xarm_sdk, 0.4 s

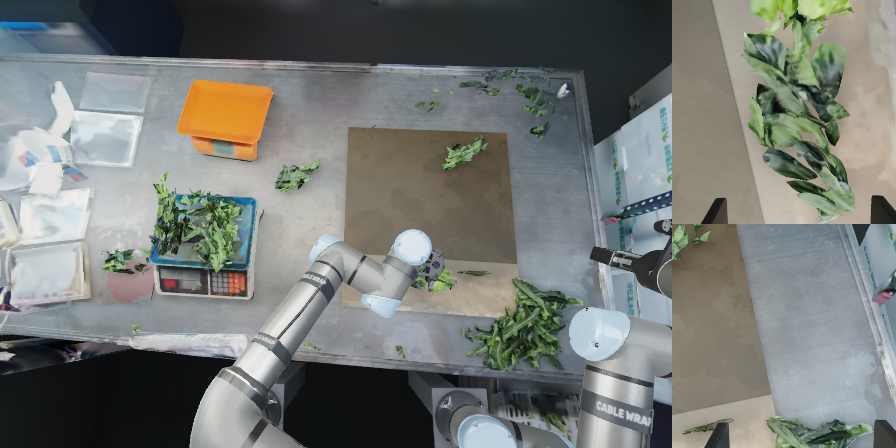R 420 -549 386, 36 -9 -93, -25 -97 0, 87. L 434 -119 120, 0 -1 -100, -97 26 0, 87. Camera 298 6 1137, 25 6 -97, 1 -100 -5
right.set_servo_cartesian([420.0, -548.5, 386.0, 179.9, -21.8, -14.6])
right.set_gripper_position(842)
left.set_servo_cartesian([433.9, -119.4, 120.1, -179.8, -0.3, -105.0])
left.set_gripper_position(845)

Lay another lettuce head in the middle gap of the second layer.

right.set_gripper_position(849)
left.set_servo_cartesian([422.6, -149.9, 32.1, -179.8, -0.3, -104.6])
left.set_gripper_position(847)
